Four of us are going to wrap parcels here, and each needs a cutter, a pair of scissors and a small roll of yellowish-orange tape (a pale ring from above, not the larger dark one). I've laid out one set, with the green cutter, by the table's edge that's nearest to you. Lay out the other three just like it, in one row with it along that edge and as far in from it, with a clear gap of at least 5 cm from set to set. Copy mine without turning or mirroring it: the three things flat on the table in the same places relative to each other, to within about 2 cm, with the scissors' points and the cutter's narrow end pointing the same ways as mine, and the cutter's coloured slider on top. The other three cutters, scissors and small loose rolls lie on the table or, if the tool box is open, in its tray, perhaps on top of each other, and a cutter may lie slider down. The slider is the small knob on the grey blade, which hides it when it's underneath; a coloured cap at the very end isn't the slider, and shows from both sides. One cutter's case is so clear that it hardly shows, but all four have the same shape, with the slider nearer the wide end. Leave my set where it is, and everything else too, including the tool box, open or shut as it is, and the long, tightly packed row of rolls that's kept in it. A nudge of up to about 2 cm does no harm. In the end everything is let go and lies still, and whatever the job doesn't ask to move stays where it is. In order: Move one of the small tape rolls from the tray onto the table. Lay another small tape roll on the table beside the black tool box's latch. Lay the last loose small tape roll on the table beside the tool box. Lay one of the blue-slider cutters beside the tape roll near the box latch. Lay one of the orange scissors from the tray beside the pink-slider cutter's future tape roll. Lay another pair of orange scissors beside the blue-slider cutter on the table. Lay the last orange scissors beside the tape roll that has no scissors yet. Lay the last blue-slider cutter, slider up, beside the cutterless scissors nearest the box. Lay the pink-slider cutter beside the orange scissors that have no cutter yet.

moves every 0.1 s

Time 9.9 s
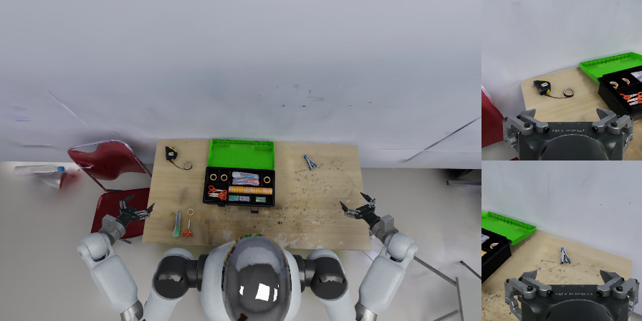C569 R621798321473558577593496536103e600768191 L393799322529560575593500464102e419770190

R492500502495497499460
R484501505490494498460
R465499511481485495460
R450501514472478494470e616398547
R441498519471473492481e631336586
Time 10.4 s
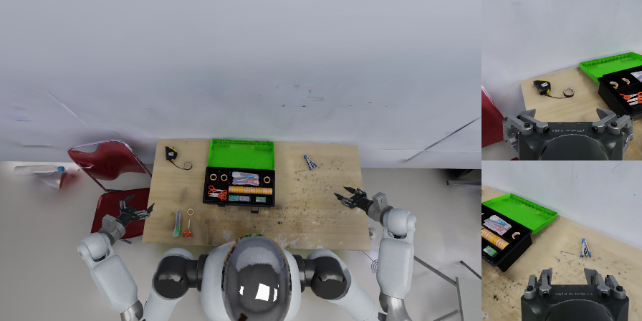C569 R608796327462576553585505553050e625750202 L393799322529560575593500464102e419770190

R438511512466471490491e599330629
R432514514471466493500e554390647
R437513515480473499500e527443619
R452510511489483501500e509480573
R488507501496496500500
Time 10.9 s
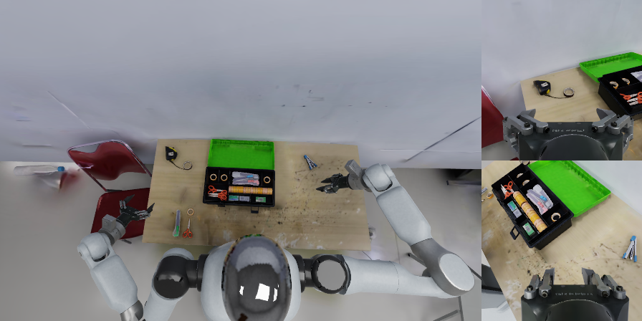C569 R589798331456589514563520575045e650711240 L393799322529560575593500464102e419770190

R502502500
hold
hold
hold
hold
R492500503498497500500
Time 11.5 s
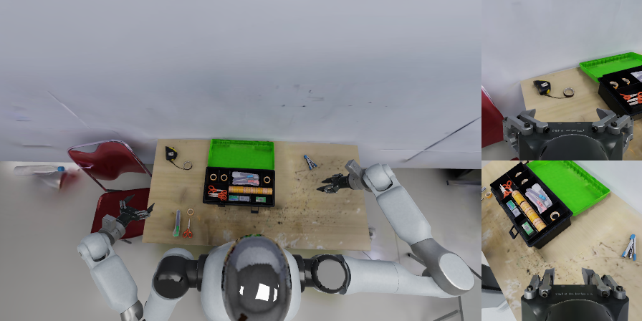C569 R589799331456589513563521575045e649711243 L393799322529560575593500464102e419770190

R484500505495493500500
R466500512492485499500
R453500517491479497500
R445499521494474494500
R443501523498473494500
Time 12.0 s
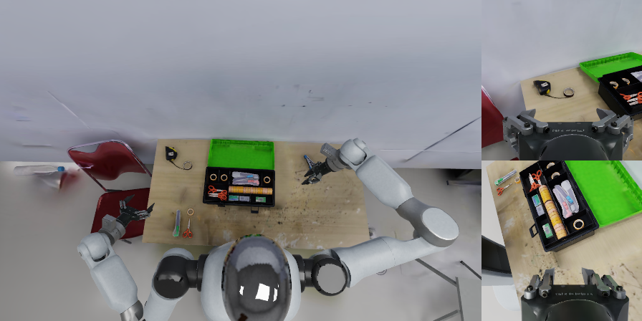C569 R569798338459590488536528589045e642704276 L393799322529560575593500464102e419770190

R440508522504472490500e451471583
R441515522510472486500e442469576
R443528519514473481500
R444540519517474479500
R455548509513479483500
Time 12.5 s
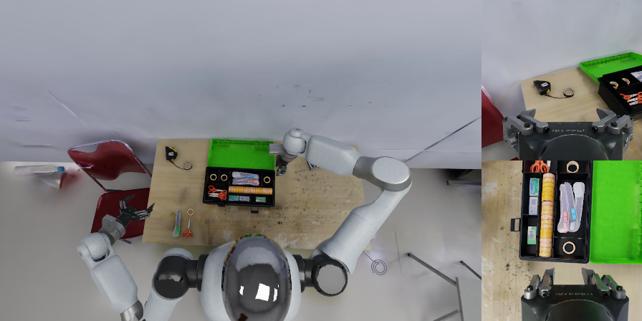C569 R542811352492600496498503600045e615695312 L393799322529560575593500464102e419770190

R470549504510485487500e429491539
R490549502504494493500e453503524
R499546500501497497500
R505535502
R502524498e484504507
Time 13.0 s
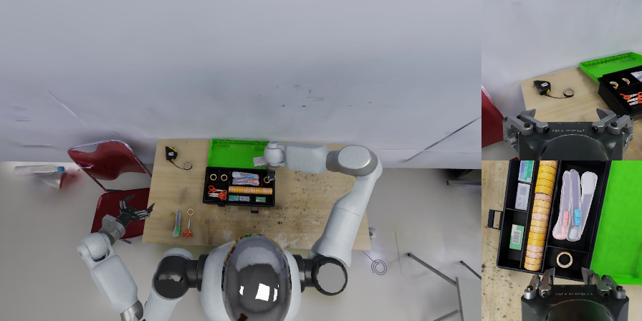C569 R537832353500600502489498599045e597698323 L393799322529560575593500464102e419770190

R501510501e486495504
R503503502
R502500502
hold
hold
R500510497
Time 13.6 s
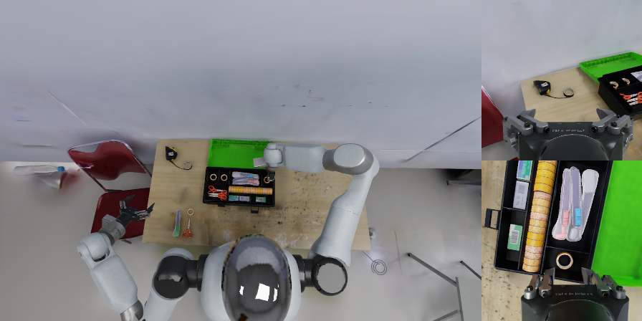C569 R537834353501600502488498599045e594697325 L393799322529560575593500464102e419770190

R500520494
R500528492e484510507
R501529496e480509507
R502520501
R502514500
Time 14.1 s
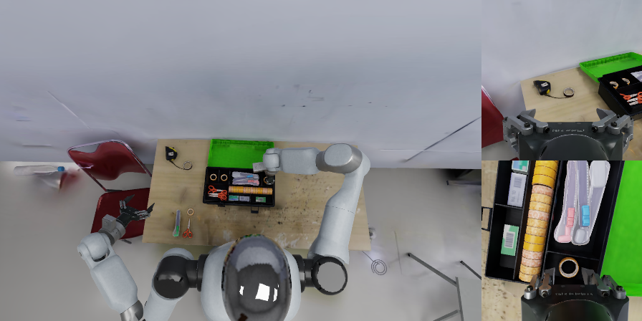C569 R537844351501600502488498599045e589701327 L393799322529560575593500464102e419770190

R500508500
R501507499e488498503
R501504500500499499460e487494503
R502501502500499499460
R501500502500500500466
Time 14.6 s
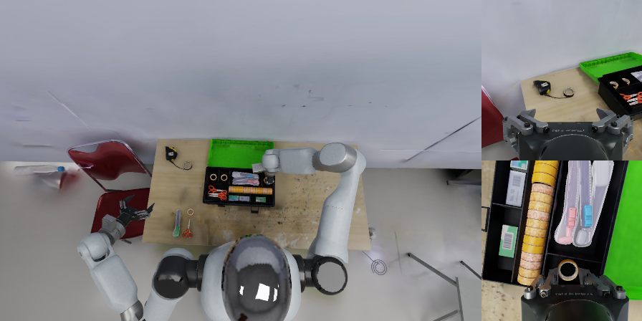C569 R537847351501600502488498599033e586700328 L393799322529560575593500464102e419770190

R501500501500500500468
R501494500500500500468e495490500
R501488500500500500468e496485499
R500474501
R500466500
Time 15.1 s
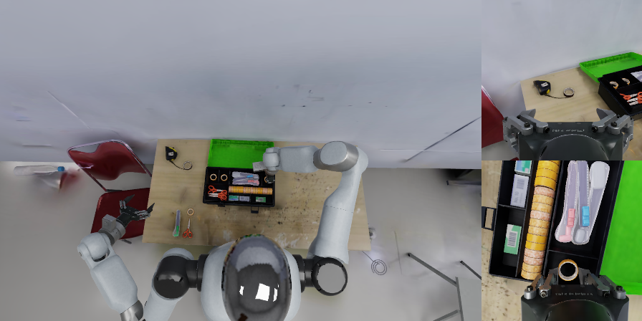C569 R537840351501600501488499599033e585695327 L393799322529560575593500464102e419770190

R500470501
R499478500
R499490498
R499496500e496494499
Re495496500
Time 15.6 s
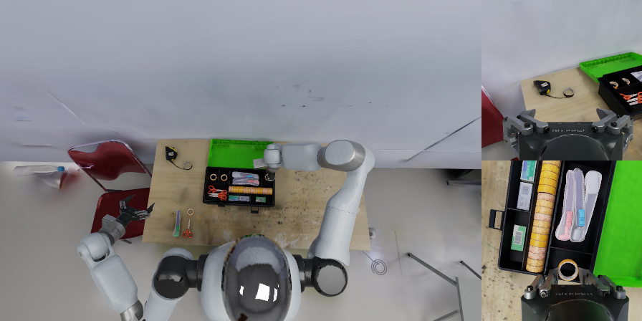C569 R537833351501600502488498599033e586688325 L393799322529560575593500464102e419770190

hold
hold
hold
hold
R506500495500499500490 L508500504498504501460
R513500490500497500490 L516500508496507502460
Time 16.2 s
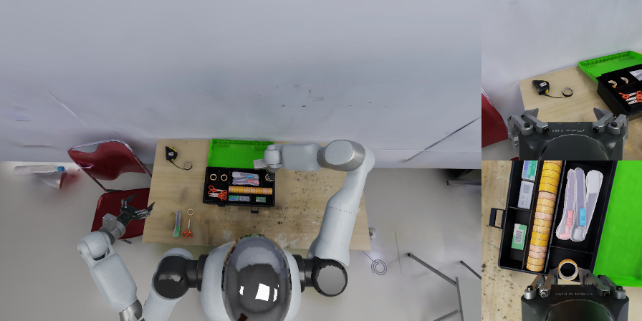C569 R538833350501600502487498599033e587687325 L394799323530561573592500462084e415768193

R532500478500495500490 L536501519491515504460
R546500469500493500490 L551502526487522506460e430467525
R556500461499493499490 L560506532487527509460e418459542
R556500458499492499490e531481480 L561518529486527511465
R557503458499492500490e531485479 L563531529487527511480
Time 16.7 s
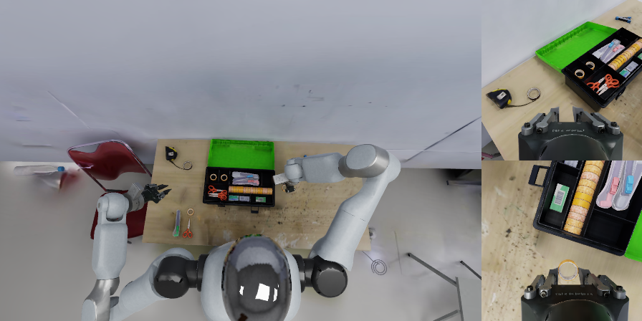C569 R561833335501600503473497596033e601681317 L422804336543579543570501428020e385754214

R558506457498492500490 L560540530488528513491
R558519457498493500490 L558547529489527514500e457456610
R557530458499492500490 L557548531490527516500e480472618
R557541456499493499490e530527491 L557553532491529519500e500482626
R556545456498493499490e530535492 L559558536491532523500e518482642
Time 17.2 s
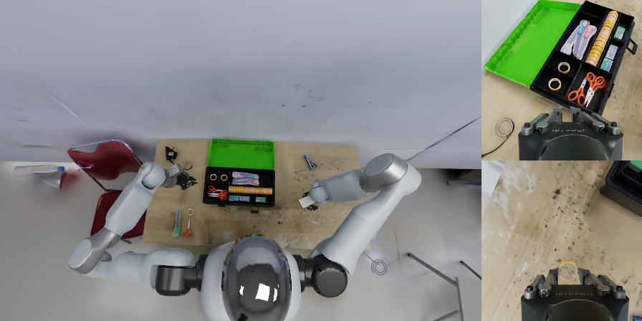C569 R588846315500600504457497590033e614685310 L450819346543589518540500408015e373743254

R544546465498496500490 L548553535493529524500e522462640
R534544477499497499490 L536547533495527524500e527453632
R518532488 L514535528497521523500e523453603
R508521494 L496524522499514519500e517458573
R501511500 L486512516500507513500e510468541
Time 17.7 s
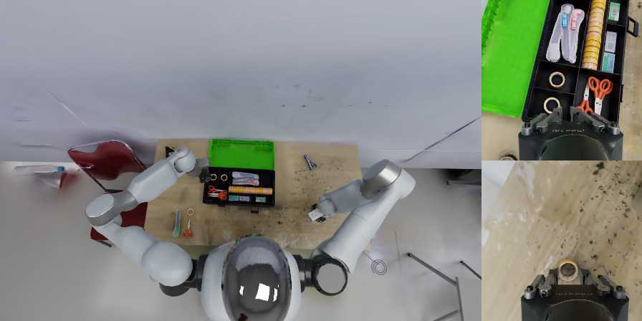C569 R599862306501600502454498589033e618698311 L464832353527596505515501401015e381735288

R500507501 L489504507500502505500
R499504501500500500515 L497502500
R500502501500500500515
R500501501500500500513e504501497
R500500501500500500505e504501497
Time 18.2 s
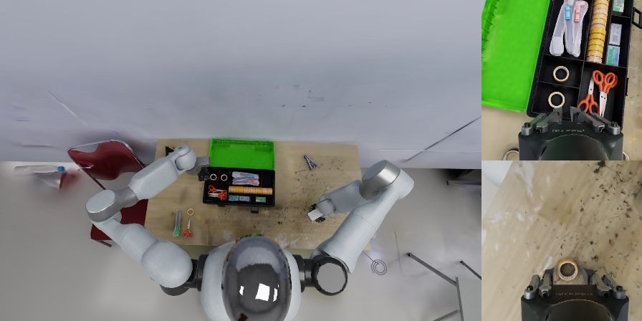C569 R599863307501600502453499588046e618700311 L462833354525597505514501401015e382732291

hold
hold
hold
R500494500 L506508502
R500488500 L512515505
R491473504499501501500 L511527503
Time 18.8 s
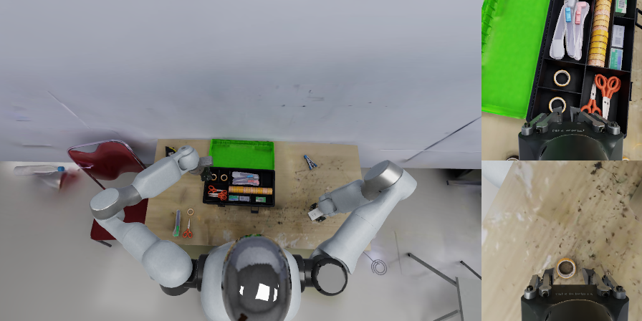C569 R599861307501600502454498589047e619698310 L465836355525597505514501401015e383734292

R482462507499502502500 L505533502
R461454518499504503500 L499528500
R447452522498506504500 L498519500
R435451532499505505500e498476493 L498510502
R435451532499505505500e498482494 L500508500
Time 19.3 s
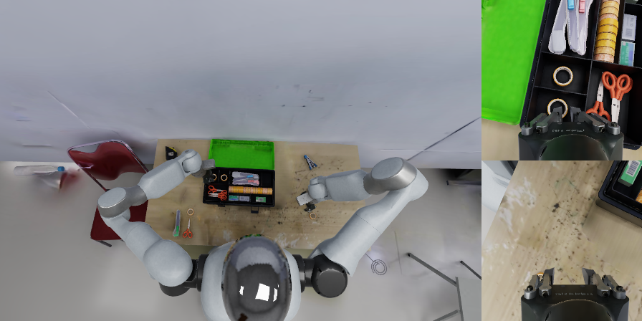C569 R578838317496600498463500593047e616683307 L466847356525597504514501401015e387738294

R432460533500506506500 L500504500500499500485e501495504
R434468532500505505500 L499502500500499501485e500493504
R436483532499505505500 L499499501501500501491
R436493532499505505500e477517523
R437500531499506505500e474522524 L500494499
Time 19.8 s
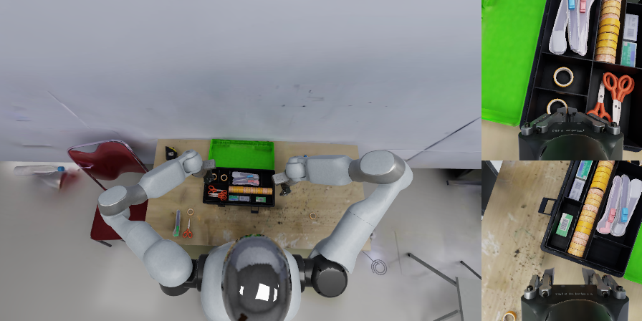C569 R546827334487599497474499597047e607684314 L466847356525597505514501401004e387737295

R435500531499506505500 L498488500
R437500532499506505500 L499474500e494483500
R436500532499506505500 L501464501e493479500
R440501530500506504500 L501469501
R441500529500506504500 L502480499
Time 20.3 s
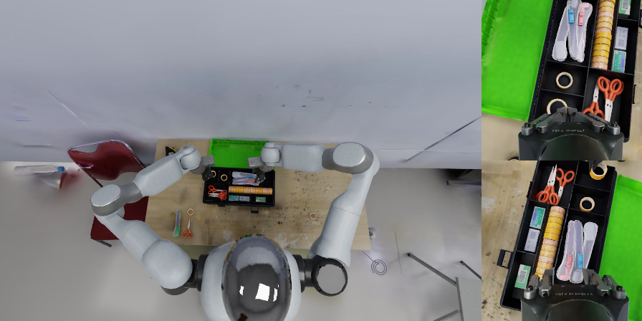C569 R515827349478598498485499599047e592693325 L466835356525597505514502401004e384730295

R457500521500505504500 L500491498
R472500515500503503500 L499496500
R489501507
R496500502
hold
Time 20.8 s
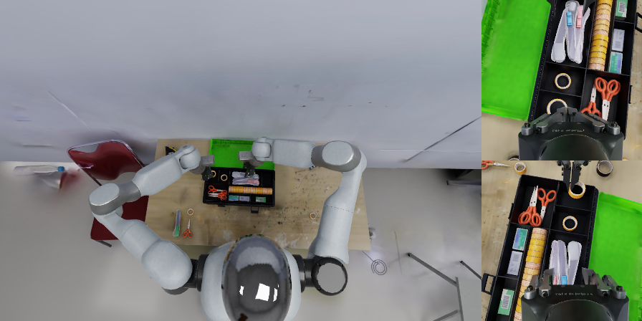C569 R505827355475597499489498599047e586697328 L466833356525597505514502401004e384726296

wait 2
L505500490500497500496
L510500480500495500496
L519501456500492501496
L532501437499488500496
L538501425498487501496e515467519
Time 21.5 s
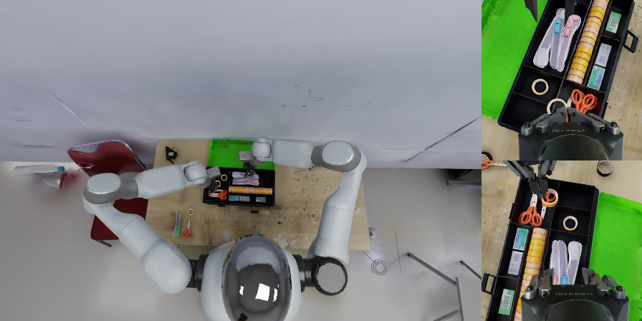C569 R506827355475597499489498599047e586697328 L474834339524597510533502406004e387711302

L540500427499486501496e512496515
L542499440500486500496
L544499448499485499496
L545497466500485498496
L544498475500485498496e537519532
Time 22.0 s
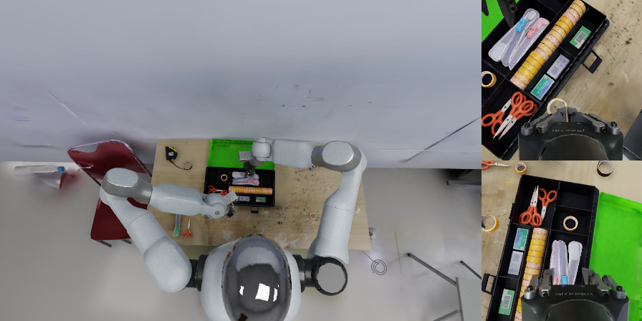C569 R506827355475597499489498599047e586697328 L492834314519597516560502420004e396718311

L541501487500484499496e542518533
L538505494500485500496
L529518500500488499496
L521529503500491499496
L508541503500495500496
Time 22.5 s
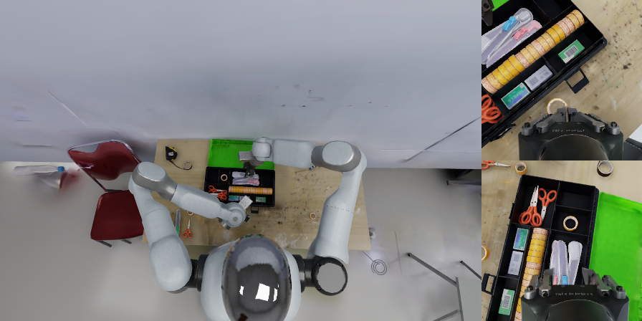C569 R506827355475597499489498599047e586697328 L506842311516597520575501434004e413730320

L504545502e509535494
L498547500e505534491
L500544500
L500532502
L499522501
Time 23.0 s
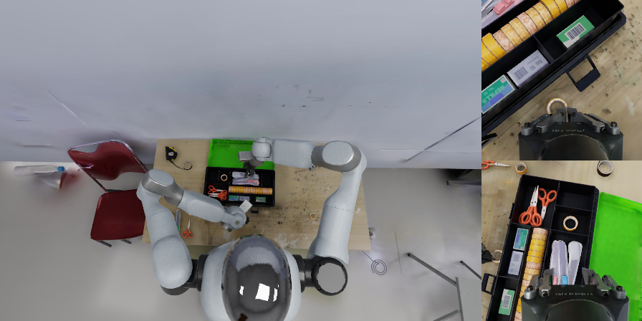C569 R506827355475597499489498599047e586697328 L506861311516597520576501435004e417743317

L501512502
L501507501
L502503501500499500514e500506497
L502502500500500500511e499506497
L502500500500500500509
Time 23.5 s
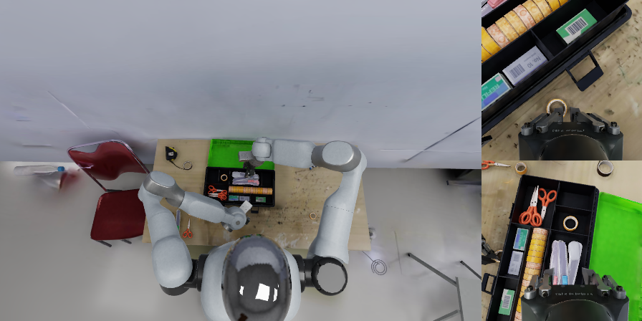C569 R506827355475597499489498599047e585697328 L506864311515597519576501435013e417745316

hold
hold
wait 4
R490503500 L500495501
R480505501 L500490500
R457511501 L492475502504500500500
